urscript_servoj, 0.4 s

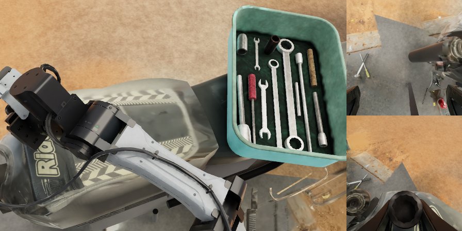R joints 48 127 138 -48 0 0, 403 137 164, 55 60 -59, 74 -67 0, 31. L joints 13 78 98 -83 5 13, 280 358 168, 46 1 -89, -1 -100 -2, 98. Camera 60 -7 752, 42 -24 -88, -26 -96 13
servoj([0.8304, 2.2091, 2.4153, -0.8323, 0.0017, 0.0004]) # right
rq_move(174) # right
servoj([0.2239, 1.3600, 1.7137, -1.4528, 0.0934, 0.2194]) # left
rq_move(0) # left

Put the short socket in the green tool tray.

servoj([0.8270, 2.2050, 2.4511, -0.8376, -0.0018, -0.0077]) # right
rq_move(255) # right
